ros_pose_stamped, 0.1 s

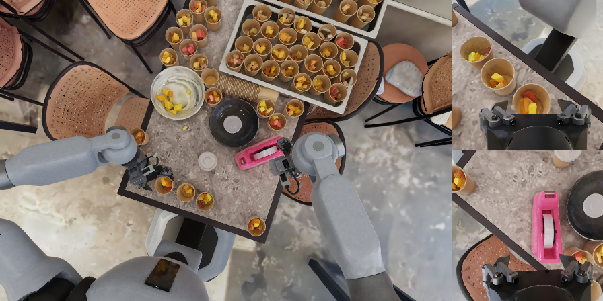R 498 -245 200, -1 1 -100, 75 66 0, 88. L 267 142 84, -37 -33 -87, -67 74 0, 89. Camera 424 -63 1053, 5 1 -100, 31 -95 0
right_pose: {position: {x: 0.4985, y: -0.2448, z: 0.2003}, orientation: {x: -0.413, y: -0.911, z: -0.001, w: 0.005}}
right_gripper: {position: 0.0884}
left_pose: {position: {x: 0.2672, y: 0.1416, z: 0.0844}, orientation: {x: 0.347, y: -0.902, z: 0.091, w: 0.239}}
left_gripper: {position: 0.0895}

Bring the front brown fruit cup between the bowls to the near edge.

right_pose: {position: {x: 0.4985, y: -0.2448, z: 0.2002}, orientation: {x: -0.413, y: -0.911, z: -0.002, w: 0.005}}
right_gripper: {position: 0.0898}
left_pose: {position: {x: 0.2740, y: 0.1448, z: 0.0940}, orientation: {x: 0.349, y: -0.902, z: 0.093, w: 0.237}}
